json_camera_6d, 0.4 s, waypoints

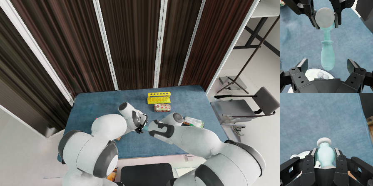R 123 298 1063, -30 48 83, -45 69 -56, 34. L 38 272 1093, 45 57 69, -43 81 -40, 80. Camera 1152, -3 -64 -76
{"right": {"position": [0.123, 0.298, 1.063], "rotation": [0.838, 0.545, -0.005, -0.452, 0.691, -0.564], "gripper": 0.034}, "left": {"position": [0.038, 0.272, 1.093], "rotation": [0.784, 0.118, -0.610, -0.430, 0.812, -0.396], "gripper": 0.080}}

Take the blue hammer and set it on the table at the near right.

{"right": {"position": [0.172, 0.308, 1.060], "rotation": [0.834, 0.551, -0.008, -0.459, 0.687, -0.564], "gripper": 0.004}, "left": {"position": [0.020, 0.250, 1.065], "rotation": [0.782, 0.115, -0.613, -0.431, 0.810, -0.398], "gripper": 0.085}}
